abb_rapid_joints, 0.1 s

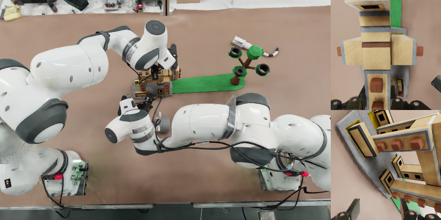R joints 81 53 -3 -73 -45 99 41, 305 87 86, 66 -40 -63, 54 -34 77, 60. L joints -76 23 29 -108 -7 130 43, 423 79 156, 4 11 -99, -100 -6 -4, 31. Camera -94 18 1032, 35 1 -94, -1 -100 -1
T_ROB_R: MoveAbsJ [80.8,52.7,-3.1,-72.9,-45.4,98.9,41.3], vmax, fine, tool0;
T_ROB_R: g_MoveTo 59.9;
T_ROB_L: MoveAbsJ [-76.0,23.4,28.5,-108.5,-6.5,130.5,42.7], vmax, fine, tool0;
T_ROB_L: g_MoveTo 31.5;

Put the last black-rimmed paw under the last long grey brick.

T_ROB_R: g_MoveTo 59.7;
T_ROB_L: MoveAbsJ [-76.5,22.5,28.9,-110.0,-6.1,131.3,41.6], vmax, fine, tool0;
T_ROB_L: g_MoveTo 0.4;
